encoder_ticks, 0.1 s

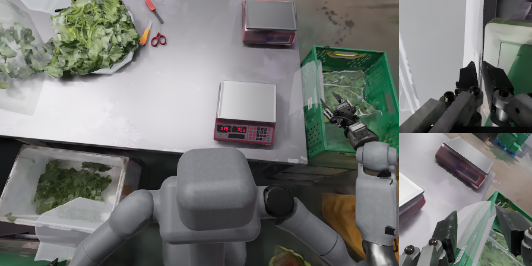R joints -151 43 136 122 54 -18 -33, 389 -499 308, 92 8 -39, 31 -76 57, 44. L joints -34 38 144 -39 56 -30 -61, -231 746 -168, 49 12 -87, -87 12 -47, 9. Camera -13 37 1075, 33 -2 -94, -4 -100 1
332,2535,3594,3439,2661,1847,1673,44,1660,2486,3683,1606,2683,1710,1354,9

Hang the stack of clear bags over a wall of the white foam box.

332,2535,3594,3439,2661,1847,1673,45,1660,2487,3684,1606,2685,1710,1353,30
